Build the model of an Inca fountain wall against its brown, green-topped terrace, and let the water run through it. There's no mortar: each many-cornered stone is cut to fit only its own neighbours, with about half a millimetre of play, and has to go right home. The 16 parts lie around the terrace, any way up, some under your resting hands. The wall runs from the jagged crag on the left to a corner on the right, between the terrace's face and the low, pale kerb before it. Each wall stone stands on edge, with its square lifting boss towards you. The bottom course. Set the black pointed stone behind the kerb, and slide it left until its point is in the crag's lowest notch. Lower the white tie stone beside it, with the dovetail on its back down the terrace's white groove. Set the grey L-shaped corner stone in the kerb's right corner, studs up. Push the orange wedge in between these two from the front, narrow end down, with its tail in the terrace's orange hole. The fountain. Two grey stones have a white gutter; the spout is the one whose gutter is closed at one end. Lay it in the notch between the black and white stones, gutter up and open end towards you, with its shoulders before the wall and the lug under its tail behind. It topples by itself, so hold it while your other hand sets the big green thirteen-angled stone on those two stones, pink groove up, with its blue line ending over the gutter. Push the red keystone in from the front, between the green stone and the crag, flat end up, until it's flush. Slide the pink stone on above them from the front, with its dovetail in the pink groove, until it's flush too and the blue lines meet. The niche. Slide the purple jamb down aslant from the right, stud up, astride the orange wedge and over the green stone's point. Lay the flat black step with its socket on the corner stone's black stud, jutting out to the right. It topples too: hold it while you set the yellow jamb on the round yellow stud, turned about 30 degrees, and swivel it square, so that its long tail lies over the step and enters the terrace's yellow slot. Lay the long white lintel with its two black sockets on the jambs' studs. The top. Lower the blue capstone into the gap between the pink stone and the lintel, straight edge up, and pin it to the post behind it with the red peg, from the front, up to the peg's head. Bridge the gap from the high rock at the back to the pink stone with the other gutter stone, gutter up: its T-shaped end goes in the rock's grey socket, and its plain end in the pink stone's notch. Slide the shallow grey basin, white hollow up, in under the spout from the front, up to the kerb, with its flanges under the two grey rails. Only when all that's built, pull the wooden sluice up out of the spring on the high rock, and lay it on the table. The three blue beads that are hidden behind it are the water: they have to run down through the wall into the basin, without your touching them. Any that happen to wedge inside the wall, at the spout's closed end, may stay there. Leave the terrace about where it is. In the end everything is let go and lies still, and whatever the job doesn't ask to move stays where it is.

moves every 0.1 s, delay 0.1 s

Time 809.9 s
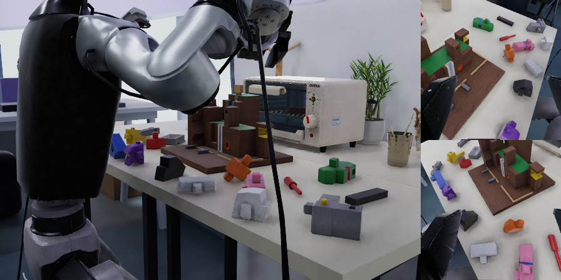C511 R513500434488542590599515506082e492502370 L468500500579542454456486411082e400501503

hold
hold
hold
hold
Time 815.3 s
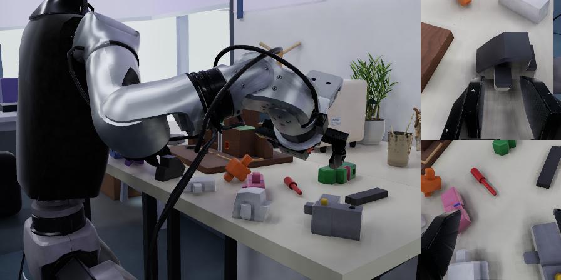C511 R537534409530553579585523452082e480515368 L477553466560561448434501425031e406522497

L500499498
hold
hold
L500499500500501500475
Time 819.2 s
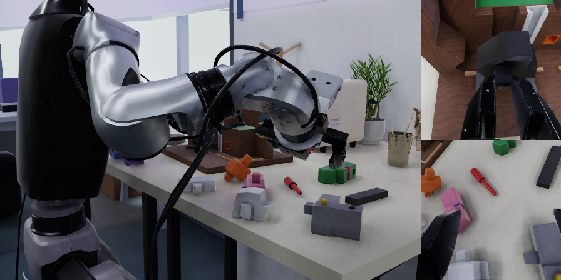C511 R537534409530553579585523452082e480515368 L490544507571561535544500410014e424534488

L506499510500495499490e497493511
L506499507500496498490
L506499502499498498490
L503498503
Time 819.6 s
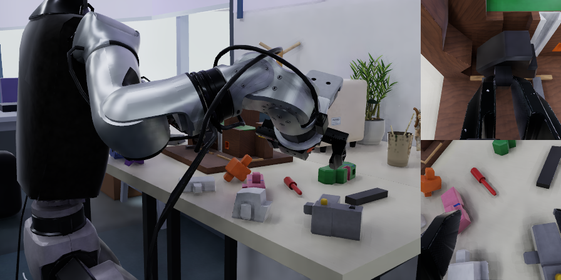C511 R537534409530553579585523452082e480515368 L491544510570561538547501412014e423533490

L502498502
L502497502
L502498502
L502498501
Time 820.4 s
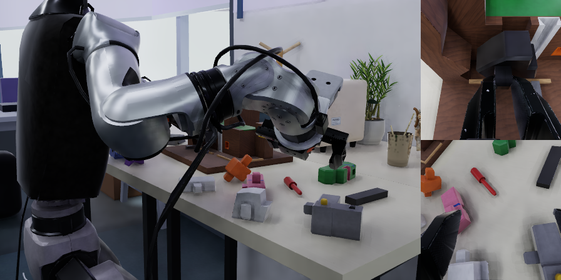C511 R537534409530553579585523452082e480515368 L492544510570560539548500412014e424533491

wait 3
L501503500
L503506500
L503507500
L502508501
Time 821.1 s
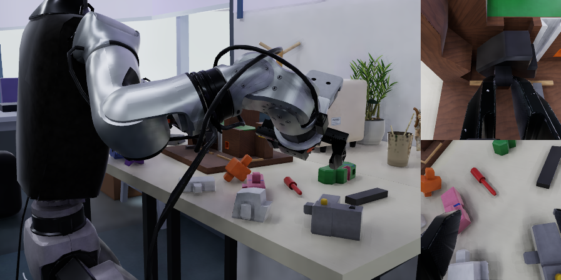C511 R537534409530553579585523452082e480515368 L492545511570560539548501413014e423533491

L502508501499500500490
L502507501
L501506501
L500506501
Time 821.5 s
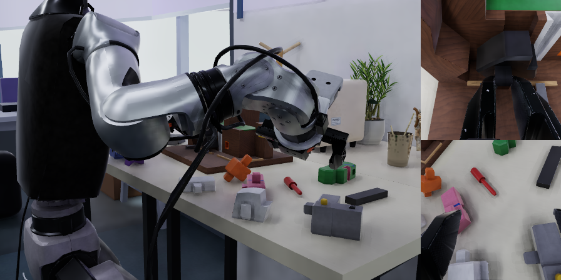C511 R537534409530553579585523452082e480515368 L493547511570560539548500413014e423533490

L500505500
L501505500
L499503503
L497502505
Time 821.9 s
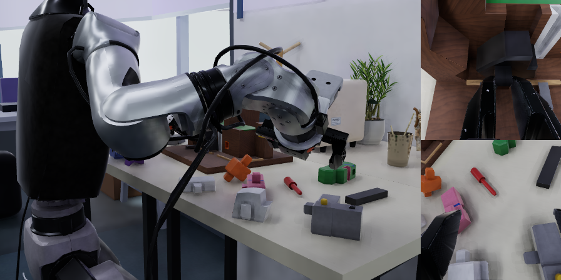C511 R537534409530553579585523452082e480515368 L493549511570560539548500412014e422532491

L497500505
L497500506
L497500506
L496500509
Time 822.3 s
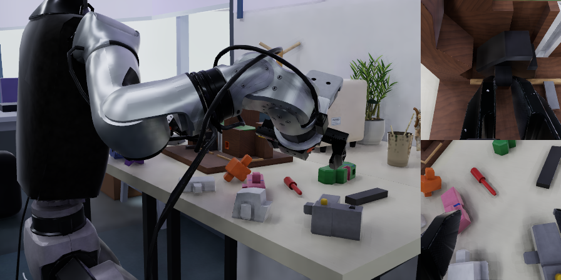C511 R537534409530553579585523452082e480515368 L493549512570560538547500412014e421532491

L495499510
L494499511501497500490
L494499512502496500490
L494500513503495501490
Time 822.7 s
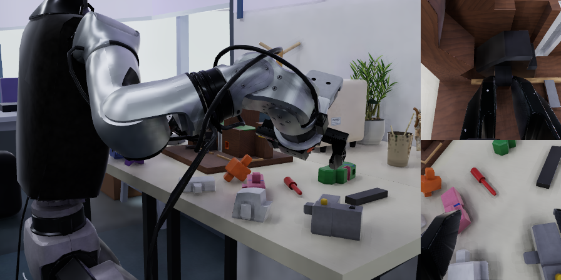C511 R537534409530553579585523452082e480515368 L492549514570560538548499412014e420531492

L496500508502497500490
L497500506
L497499506
L500500500500500500490
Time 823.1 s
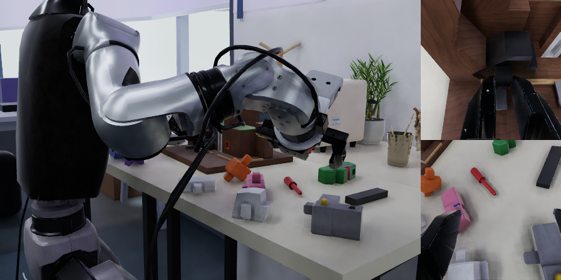C511 R537534409530553579585523452082e480515368 L491549515570560538548499412014e419531492

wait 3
L499500502
L498499504501499500490
L497499505
L496499507502497500490
L496499508502497501490
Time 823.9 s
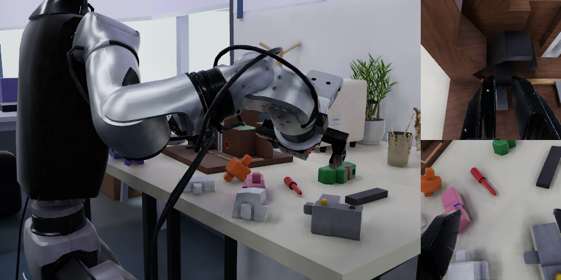C511 R537534409530553579585523452082e480515368 L491549515570560539548500412014e419531492

L496498507502497500490
L496499507501497500490
L497498506
L497498506
L497498506
L497499506
L497498506
L497498506
L497499506
L500500500500500500490
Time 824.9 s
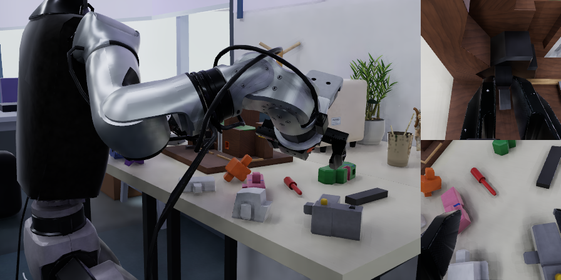C511 R537534409530553579585523452082e480514368 L491549515570560539549500413014e419531492

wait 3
R497498497497494498500 L500500499
R494497495494487496500 L501501498499501500490
R493498494491482494462 L500501498499501500521
R493500496491480493462 L500501498499501500521
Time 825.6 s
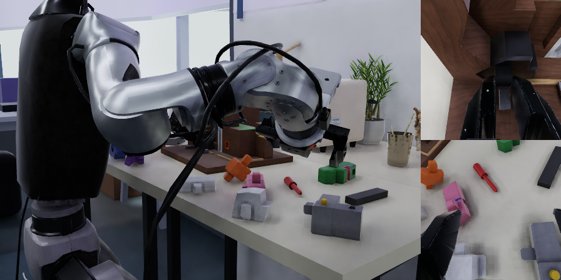C511 R536533408525556579589518459075e480512367 L491549516570560539549500413016e419531492

R493502497490479494475 L501501497499501500516
R494503497490478494494 L502503493498503500500
R494503497490478494500 L500500491498503500500
R493504496490479494500 L497498490498503500500
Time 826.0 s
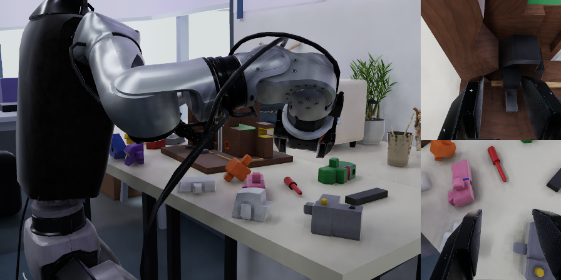C511 R534533407510563577598507481045e483508367 L490549517569559541551501414033e418531492

R493504496490479494500e509481499 L486488486
R493504497491480494500e509480500 L477481482
R495502499494485497500 L482482484
R495503499496487497500 L480483496
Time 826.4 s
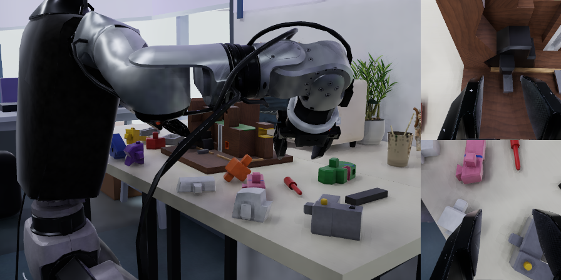C511 R532534406498572570600499504045e487503367 L485545514569560541550500414033e415531491

R496502498495487497500 L475484508498501500500
R496502497494487496500e506486501 L473485511498500499500
R496503497493486496500e507483502 L474485513497500498500e469480506
R495502498494485496500 L472487516498500498500e466477503
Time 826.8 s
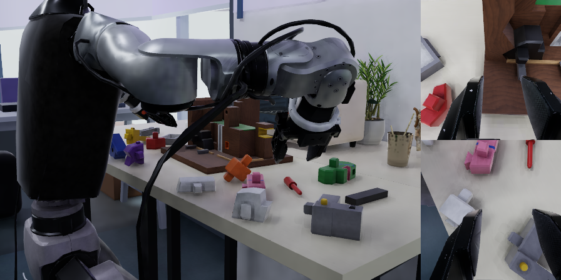C511 R530535405490577563598496520045e489501368 L476540517569560541551500414033e409528492

R496503499496487497500 L475487517498500497500
R496503497494487497500 L475488519497499496500
R496503495492486496500e506486504 L472488524499498497500
R496503495493487496500e506484503 L471489525500497498500
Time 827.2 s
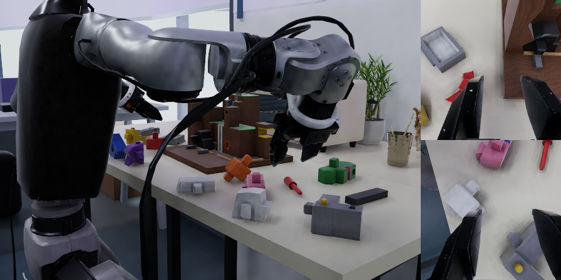C511 R529536405484581557593493537045e491498369 L467536522570560539551496414033e399521492

R496502496494487497500 L472492524500497498500
R497503499496489497500 L474495523500497498500
R497502497495490497500 L476497521
R497503495495491498500 L480497518
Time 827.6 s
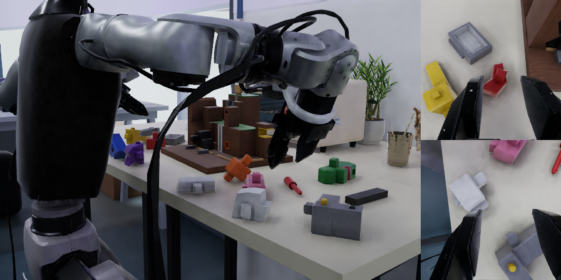C511 R527537405479585548585492551045e493495370 L457535529570560540553494415033e392517489

R499500497497494498500e503488503 L487498512
R499501497495490497500e505487504 L493498508
R496504496493486496500 L497499504
R495506497492482495500 L497500502
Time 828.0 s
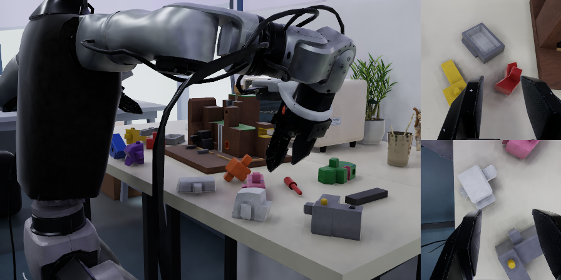C511 R526537404477588540578492562045e494492371 L454534532570559540553494416033e390515488

R495507493489481494500 L497500502
R495505494490480494500 L497500502
R495506495490480494500 L497500501
R496506495491483495500e504493504 L498500501
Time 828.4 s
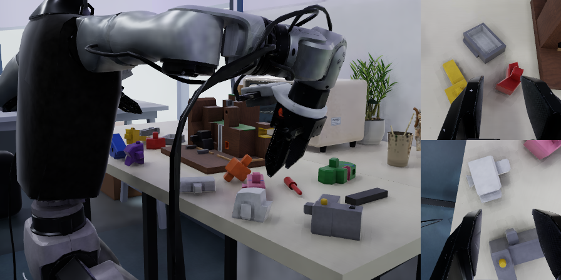C511 R525539403476594526562494579045e495492372 L454534533570559541554494416033e390515488

R496507497493487497500e503491503
R495509495494490498500
R493510495495492499500
R497505496496495498500
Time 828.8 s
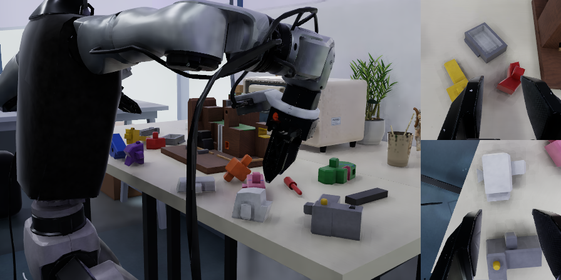C511 R523541403477596515547498588045e496491373 L453534533570559541554494416033e390515488

R500501497
R502500498
R502499498
R502499498
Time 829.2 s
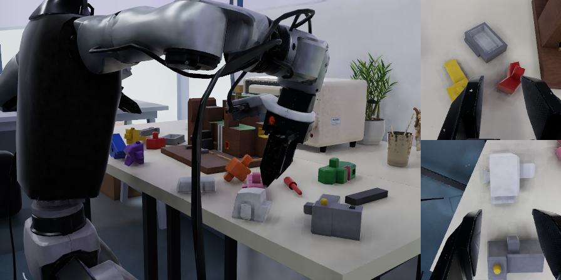C511 R522542402477597511543500590045e496491373 L453534533570559541554494416033e390515488

R502499499
R502499499
hold
hold
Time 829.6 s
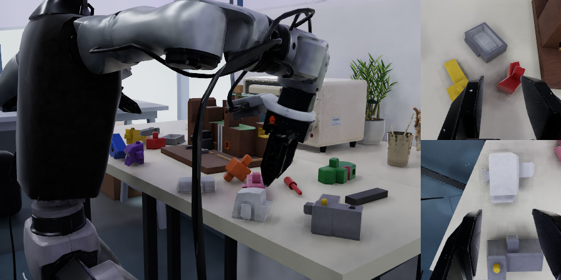C511 R522542402478597511543500590045e496491373 L453534533570559541554494416033e390515488

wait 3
R497509501501499500500
R494517502501498501500
R493519502
R494518503
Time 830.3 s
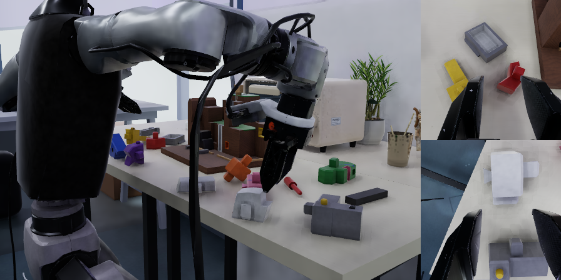C511 R522546402477597512544499590045e496492373 L453534533570559541554494416033e390515488

R495515502
R495514503
R496512502
R497509502
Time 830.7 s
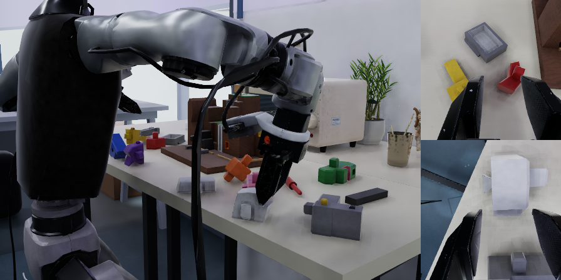C511 R521550403477597511543500590045e496494373 L453534533570559541554494416033e390515488

R497509501
R496509501e501499501
R496510502e501500501
R496509501
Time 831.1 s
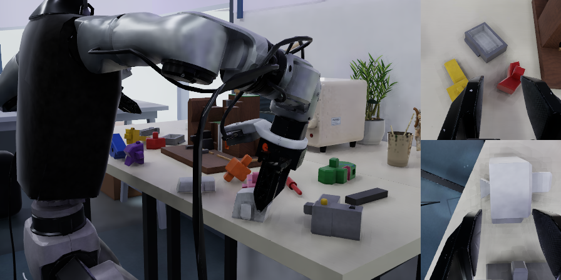C511 R520552403478597512543499590045e496494373 L453534533570559541554494416033e390515488

R496507500
R497505501
R498503501
R498502501
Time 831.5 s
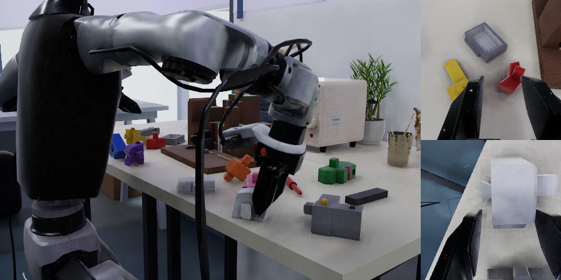C511 R520553403478597511543500590045e496494373 L453534533570559541554494416033e390515488

R498502501
R498502501500499500471
R498502501500499500470
R499501501500499500482
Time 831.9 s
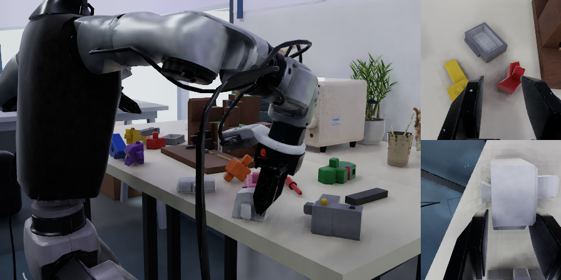C511 R520554403477597511543500590030e496494373 L453534533570559541554494416033e390515488

R499501500500499500488
R499501500500500500488
R499501500500500500488
hold
hold
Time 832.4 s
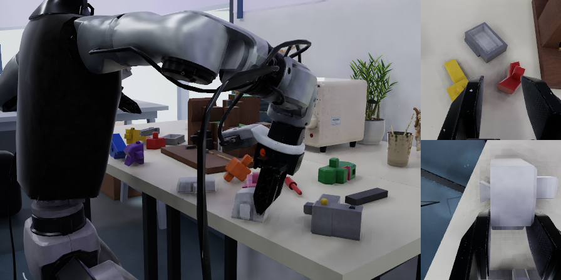C511 R519554403478597511542500591028e496494373 L453534533570559541554494416033e390515488

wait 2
R499495500
R499489500
R492477513505498504490
R487467526510496507490
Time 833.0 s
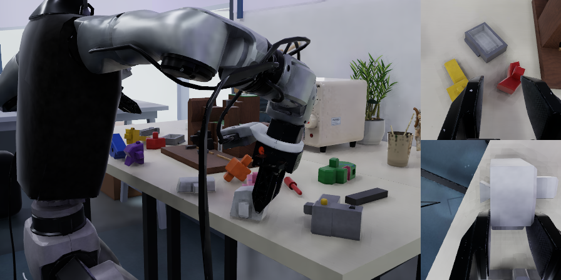C511 R519552404477597511542500591028e496493373 L453534533570559541554494416033e390515488

R483470537510495507490
R481478538508495505490
R481485535505495503490
R480489535504494503490
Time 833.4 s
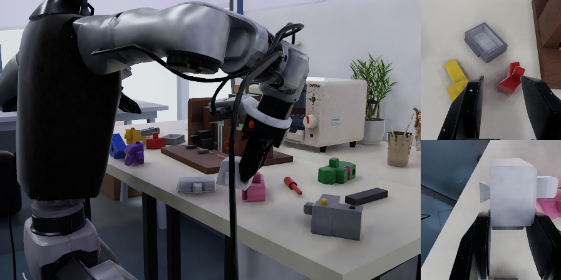C511 R513544415469593519537494593028e497492374 L453534533570559541554494416033e390515488

R480491536503494502490
R481494534502494502490
R481497532499494501490
R480499533499493500490e516509522
